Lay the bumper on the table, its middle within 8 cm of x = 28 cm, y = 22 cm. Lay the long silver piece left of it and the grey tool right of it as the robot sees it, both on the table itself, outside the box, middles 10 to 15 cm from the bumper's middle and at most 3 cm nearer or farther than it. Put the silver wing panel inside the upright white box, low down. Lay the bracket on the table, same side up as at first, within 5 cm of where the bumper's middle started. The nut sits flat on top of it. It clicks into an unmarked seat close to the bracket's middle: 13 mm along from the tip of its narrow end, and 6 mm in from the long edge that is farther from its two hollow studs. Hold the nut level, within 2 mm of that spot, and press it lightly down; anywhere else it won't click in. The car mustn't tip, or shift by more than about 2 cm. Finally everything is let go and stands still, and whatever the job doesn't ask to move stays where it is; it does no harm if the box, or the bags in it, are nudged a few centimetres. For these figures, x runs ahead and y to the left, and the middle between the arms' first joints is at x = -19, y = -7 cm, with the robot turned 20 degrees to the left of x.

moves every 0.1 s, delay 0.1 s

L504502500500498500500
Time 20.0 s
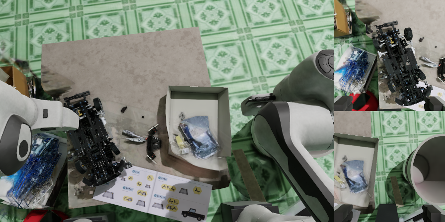C573 R576668305502600501600498508078e584584189 L420670294500600501600500507078e429584179

L507505500500496499500
L516511501499492499500
L522516502499489498500
L528519503498486498500
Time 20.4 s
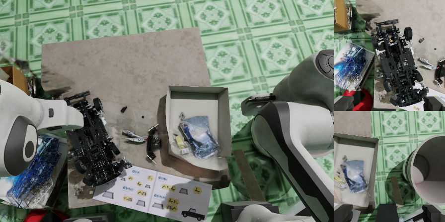C573 R576668305502600501600498508078e584584189 L424673294501600500599499516078e429583180

L529520502499485497500
L521514502499490498500
L522515501500489498500
L525516502499485498500
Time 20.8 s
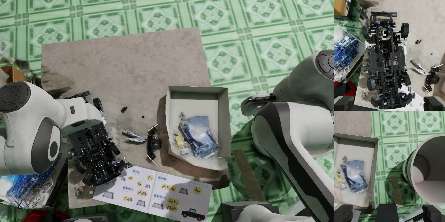C573 R576668305502600501600498508078e584584189 L435680294504600498594496535078e430581185

L523516501499490499500
L523516502500490498500
L524516503500486497500
L523515501500490498500
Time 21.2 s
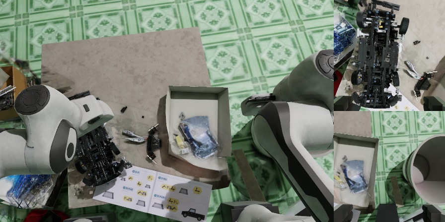C573 R576668305502600501600498508078e584584189 L444686294508600498585494552078e431580190

L523516502500489498500
L524516502500485497500
L522516501500490498500
L522516502499490498500
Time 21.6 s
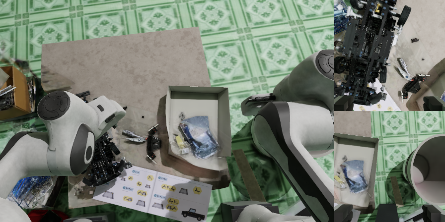C573 R576668305502600501600498508078e584584189 L454693294511599499574492566078e432579197

L524518502498486498500
L524517501499490499500
L523518502499490499500
L523518502498486498500
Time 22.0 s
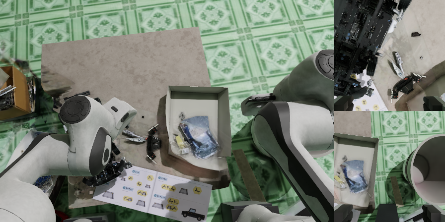C573 R576668305502600501600498508078e584584189 L463700294513599499562493578078e434578206

L523518502498489498500
L524518503498490498500
L524519502497487498500
L523518501498489498500
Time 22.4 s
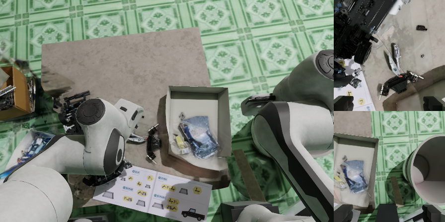C573 R576668305502600501600498508078e584584189 L472708295516599498547494588078e436578217

L523519502498489498500
L524519502498486497500
L524518502498489497500
L522519502498490498500
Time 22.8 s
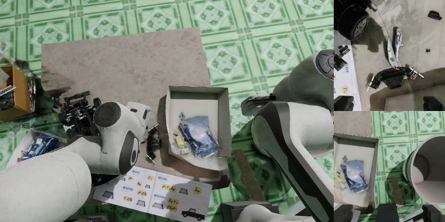C573 R576668305502600501600498508078e584584189 L482716295520598497530497595078e438580229

L520516502498489498500
L523517501499490498500
L513511501500494498500
L509507502500495499500
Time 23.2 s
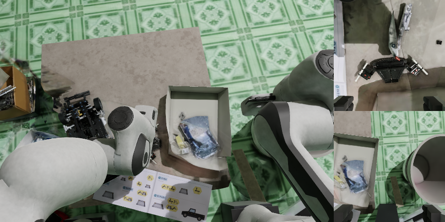C573 R576668305502600501600498508078e584584189 L490723295523597498516498599078e441584240

L509506502499494499500
L512509500499495499500
L509508501500496499500
L506506502500497499500
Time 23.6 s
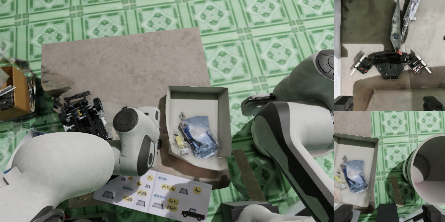C573 R576668305502600501600498508078e584584189 L494726295524597499508499600078e443586244

L506504501500497499500
L506504500500497499500
L507505500500497499500
L507506500499497499500
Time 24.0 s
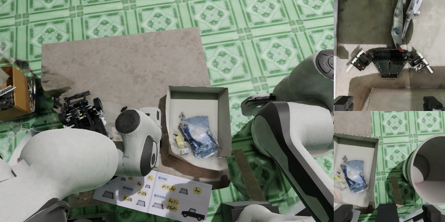C573 R576668305502600501600498508078e584584189 L496727295525597500504499600078e444587247

L505503501
L502500501
hold
hold
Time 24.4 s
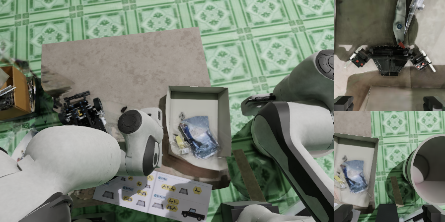C573 R576668305502600501600498508078e584584189 L497728295526597499502500600078e444589250

hold
L500506500
L500511500
L500519501
L500520502
L500517502
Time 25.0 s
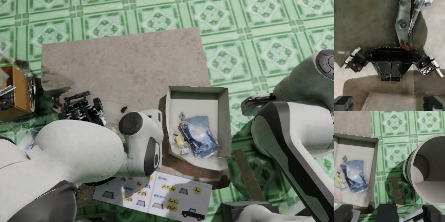C573 R576668305502600501600498508078e584584189 L497735295526597499502501600078e445592254

L500511502
L500509502
L500509501
L500509501
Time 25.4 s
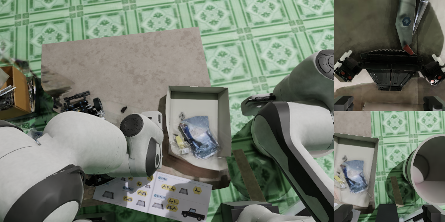C573 R576668305502600501600498508078e584584189 L497739295526597499502501600078e446595259

L500508501
L500507502
L500506501
L501504501
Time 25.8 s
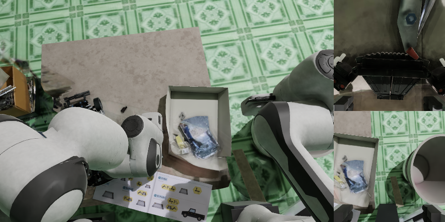C573 R576668305502600501600498508078e584584189 L497742295526597499502500600078e446598262

L500503501
L500503501
L500502501
hold
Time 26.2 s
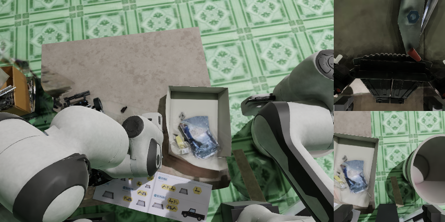C573 R576668305502600501600498508078e584584189 L497742295526597499502500600078e446598263

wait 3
L500500501500500500495
L501500500500500500495
L501500500500500500493
L500501500500500500493
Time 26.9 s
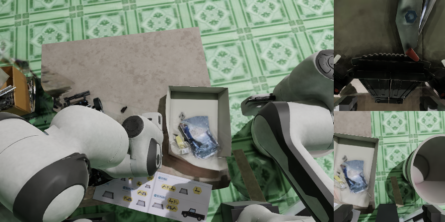C573 R576668305502600501600498508078e584584189 L497742296526597499502500600069e446599263

L500500500500500500495
L500500500500500500493
L500500500500500500493
L500500500500500500493
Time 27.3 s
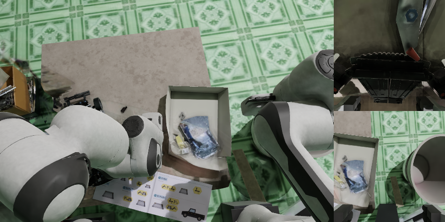C573 R576668305502600501600498508078e584584189 L497743296526597499502500600059e446599263

L500500500500500500493
L500500500500500500495
L500500500500500500495
L500500500500500500506
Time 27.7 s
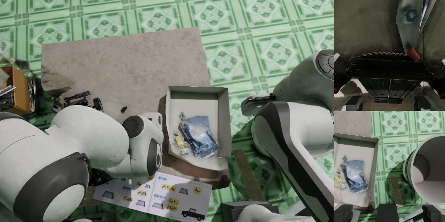C573 R576668305502600501600498508078e584584189 L497742296526597499502500600057e446598262

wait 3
L500499500
L501499500
L502491500
L502484500
L498476506
L493474512500501500500
L489481522500503500500
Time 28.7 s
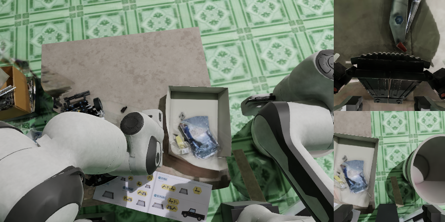C573 R576668305502600501600498508078e584584189 L497735298526597500502500600057e446594257

L486489528500504500500
L487496527499503500500
L487498527499504500500
L488499528500504500500
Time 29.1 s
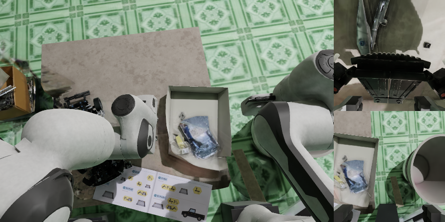C573 R576668305502600501600498508078e584584189 L491730309526597499507500600057e442591255

L485501533500504500500
L489502523499503500500
L490501522499503500500
L489501526500504500500
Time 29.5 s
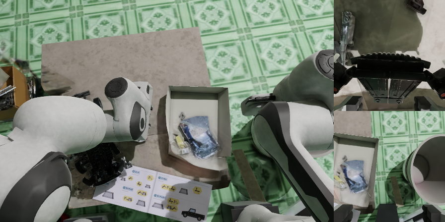C573 R576668305502600501600498508078e584584189 L486731320525597497511500599057e440594259

L485502533500504500500
L489503524
L492503522499502500500
L490503525500504500500
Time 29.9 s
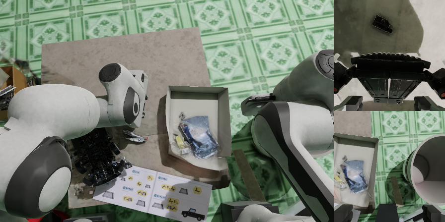C573 R576668305502600501600498508078e584584189 L481731331525597496516500599057e438597264

L485505534500504500500
L489504523
L492504522499503499500
L490504525500504499500
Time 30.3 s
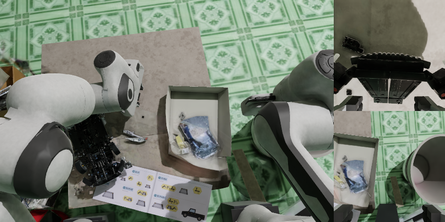C573 R576668305502600501600498508078e584584189 L476733342525597495520500598057e436601269

L484507533499504500500
L489506523499503500500
L495506518
L495506515500502499500
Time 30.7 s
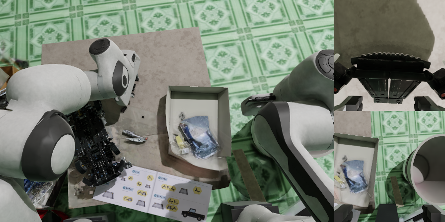C573 R576668305502600501600498508078e584584189 L471735353525597494524500597057e435607274

L492509516500503500500
L494507514
L498504510
L499505506
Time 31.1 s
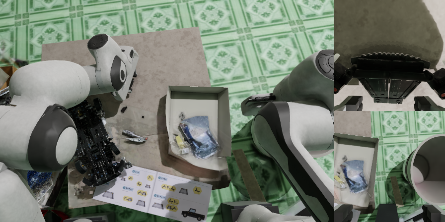C573 R576668305502600501600498508078e584584189 L468738358525597494526500597057e434611277

L499506504
L500507504500502499500
L500506504
L499505504
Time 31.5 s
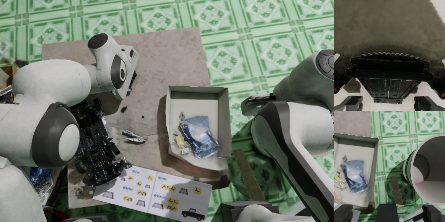C573 R576668305502600501600498508078e584584189 L467741360525597493527500596057e434613279

L500504502
L501503501
L501502500
hold
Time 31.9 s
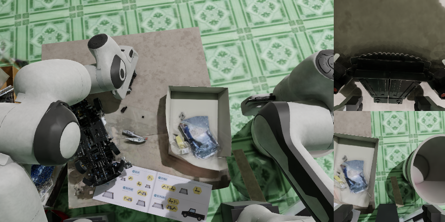C573 R576668305502600501600498508078e584584189 L467742361525597493527500596057e434615280

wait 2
R504491499 L501501501500500500516
R507481498 L501501501500500500516
R512470496 L501497500500500500510
R513467495 L500493500
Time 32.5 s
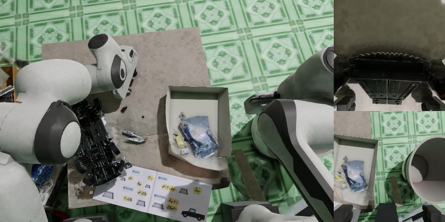C573 R578661305501600502600498508078e584585187 L467743361525597493528500596073e434615280

R510478497 L500493499
R510476497 L504487494500500503500
R513471496 L509479491501500505500
R516461495 L522470482503501510500
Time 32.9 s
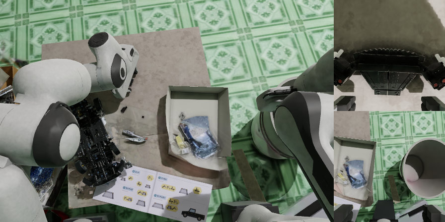C573 R582652304502600501600498508078e584587184 L468739360523597494528500596073e435612278

R515463495 L529470475505502514500
R509478497 L529478474505502514500
R506487498 L524484479505501512500
R505492498 L517488483505501512500
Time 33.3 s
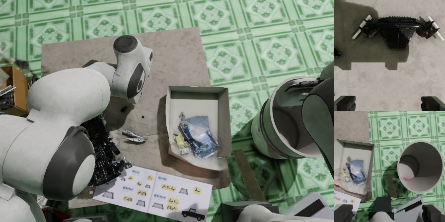C573 R586639302501600501600499508078e584588181 L481728351507600499532498595073e446602267

R504492499 L513490487504501509500
R502496499 L518489484503500509500
L517490483504500510500
L524488479505501512500
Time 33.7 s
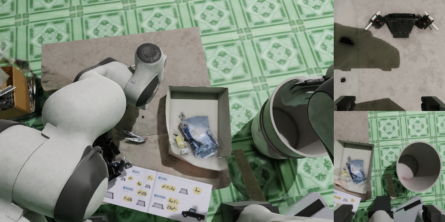C573 R587637302501600501600499508078e584588181 L488724345493600505534498594073e453599261

L517491484503501508500
L514495487503500509500
L516497486504501511500
L529497478505501513500
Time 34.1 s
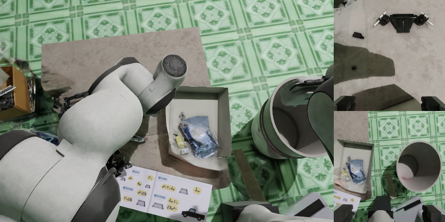C573 R588637302501600501600498508078e584588181 L497721337477597512537497593073e460597254

L519497487503500508500
L511500492503500508500
L514502488503501510500
L530503477504502513500
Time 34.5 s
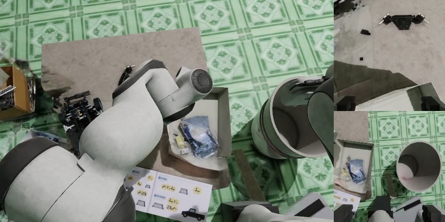C573 R588637302502600501600498508078e584588181 L504720331467593516538498592073e466598250

L521501485503501508500
L510502493503500507500
L508504494503500508500
L519505485504501510500
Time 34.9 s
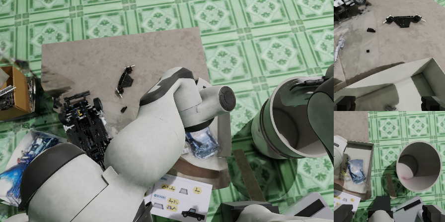C573 R588637302502600501600498508078e584588181 L512722325455587520540499591073e473601247

L518504487503501508500
L506504496502500505500
L501506501502500503500
L503508497502500503500
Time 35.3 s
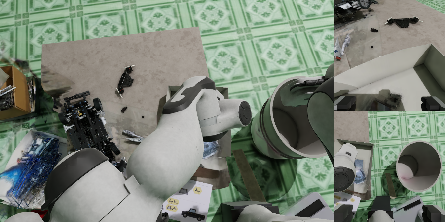C573 R588637302502600501600498508078e584588181 L518725320447581524542500591073e479606245

L505506495502500503500
L503503498
L500503501
L497505501
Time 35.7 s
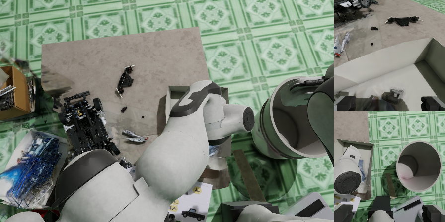C573 R588637302502600501600498508078e584588181 L520727319445579526542500591073e481608245

L498506501500500501500
L498504501
hold
L500498501
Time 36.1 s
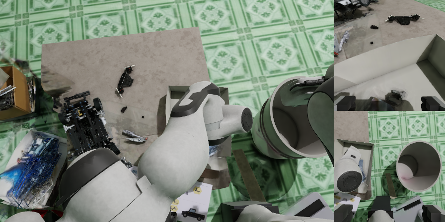C573 R588637302502600501600498508078e584588181 L519730319444579526542501591073e482609246

L500498501
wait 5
L498504504500500500475
L496508507500500500475
L495516511500500500490
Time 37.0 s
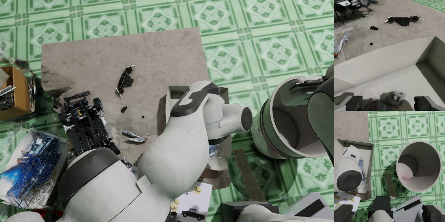C573 R588637302502600501600498508078e584588181 L518730320444579526542500591048e482610246

L495518511500500500509
L496516509
L498510505
L499508504
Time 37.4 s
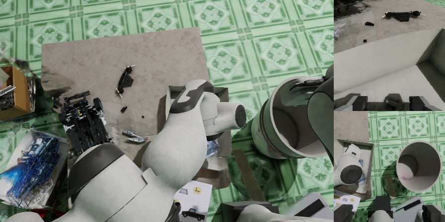C573 R588637302502600501600498508078e584588181 L516736324444579526542501591046e484614249

L499508503
L498509504
L499508503
L499507503
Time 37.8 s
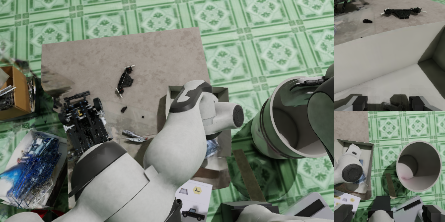C573 R588637302502600501600498508078e584588181 L515739325444579526542501591046e484615250

L499507502
L499506502
L500505502
L500503502
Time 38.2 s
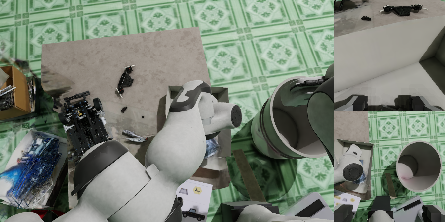C573 R588637302502600501600498508078e584588181 L515741325444579526542501591046e485617251

L500502501
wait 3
L501501500501500499495
L501501500500500499495
L500500500500500500493
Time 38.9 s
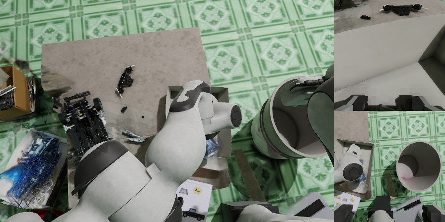C573 R588637302502600501600498508078e584588181 L515742325444579526542500591041e485617251

L500500500500500500493
L500500500500500500495
L500500500500500500493
L500500500500500500493
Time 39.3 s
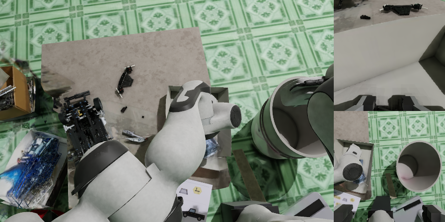C573 R588637302502600501600498508078e584588181 L515742325444579526542500591030e485617251

L500500500500500500493
L500500500500500500493
L500500500500500500495
L500500500500500500495
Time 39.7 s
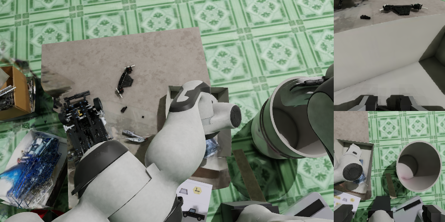C573 R588637302502600501600498508078e584588181 L515742325444579526542500591023e485617251

L500500500500500500506
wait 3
L502495499
L504490498
L507477497
L508469497
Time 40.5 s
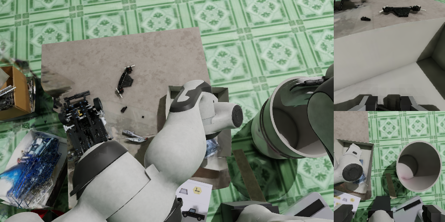C573 R588637302502600501600498508078e584588181 L516739325444579526542500591023e484615250

L500465504499500498500
L490466511498500497500
L479474519497500496500
L478481521497500495500
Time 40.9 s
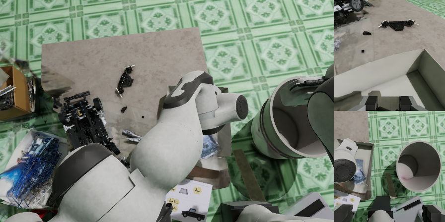C573 R588637302502600501600498508078e584588181 L515724328446581525542500591023e479608248

L478487520498500495500
L487492511499500497500
L486495512498500497500
L482498517498500496500
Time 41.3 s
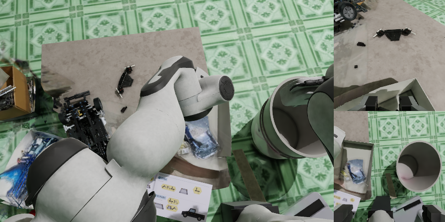C573 R588637302502600501600498508078e584588181 L507719336451584523542500591023e472603251

L473497526498500494500
L482497516498501496500
L487503511498501497500
L486509515498500497500
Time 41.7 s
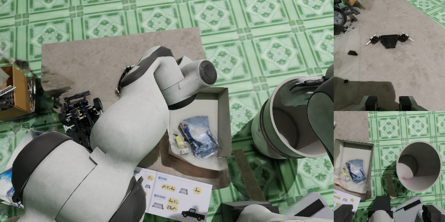C573 R588637302502600501600498508078e584588181 L499718344456587521543500591023e468603255

L474512526498500495500
L481507519499500496500
L490513511499500497500
L493521509498500498500
